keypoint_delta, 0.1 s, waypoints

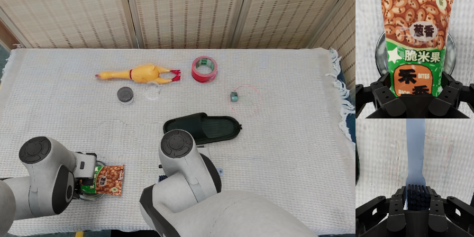R 8 823 167, 3 100 -2, 14 -2 -99, 32. L -324 860 169, -2 100 0, 1 0 -100, 79. Camera 893, 0 91 42, 100 0 0

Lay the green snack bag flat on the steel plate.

R496502502505500473495502537 L503499499503500511505500489
